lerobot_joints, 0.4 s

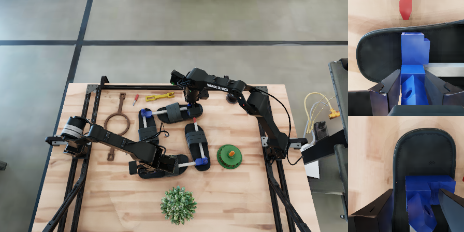R joints -30 135 115 -70 1 139, 233 -65 61, 1 0 -100, -98 -18 -1, 45. L joints -13 114 80 -58 1 -114, -89 110 61, -2 1 -100, 18 -98 -1, 22. Camera -294 14 1054, 43 0 -90, 1 -100 0
{"right_j1.pos": -29.7, "right_j2.pos": 135.0, "right_j3.pos": 114.7, "right_j4.pos": -70.3, "right_j5.pos": 1.1, "right_j6.pos": 138.8, "right_grip.pos": 56, "left_j1.pos": -13.4, "left_j2.pos": 113.7, "left_j3.pos": 80.0, "left_j4.pos": -57.7, "left_j5.pos": 1.4, "left_j6.pos": -113.7, "left_grip.pos": 27}

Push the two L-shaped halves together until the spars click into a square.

{"right_j1.pos": -29.7, "right_j2.pos": 135.2, "right_j3.pos": 114.5, "right_j4.pos": -69.9, "right_j5.pos": 1.0, "right_j6.pos": 138.7, "right_grip.pos": 0, "left_j1.pos": -13.6, "left_j2.pos": 113.6, "left_j3.pos": 79.9, "left_j4.pos": -58.0, "left_j5.pos": 1.6, "left_j6.pos": -114.0, "left_grip.pos": 0}
